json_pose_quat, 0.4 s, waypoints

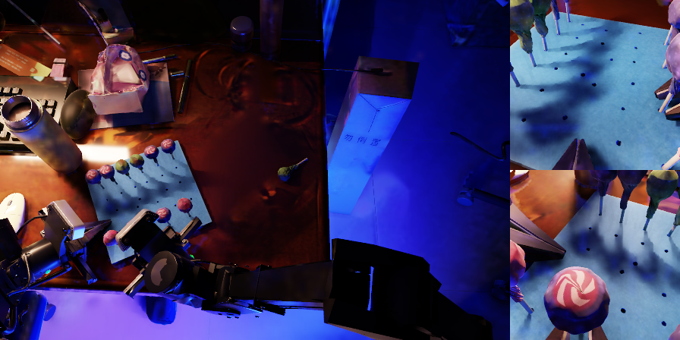R 437 71 27, 85 27 -45, 31 -95 1, 14. L 498 122 17, 17 -91 -38, -98 -19 0, 0. Camera 158 -3 766, 36 -21 -91, -51 -86 0
{"right": {"position": [0.437, 0.071, 0.027], "rotation": [0.079, -0.840, -0.137, -0.519], "gripper": 0.014}, "left": {"position": [0.498, 0.122, 0.017], "rotation": [0.356, 0.640, -0.528, 0.430], "gripper": 0.000}}

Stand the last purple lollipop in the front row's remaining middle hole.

{"right": {"position": [0.424, 0.065, 0.038], "rotation": [0.082, -0.835, -0.133, -0.527], "gripper": 0.015}, "left": {"position": [0.495, 0.123, 0.012], "rotation": [0.358, 0.648, -0.525, 0.420]}}
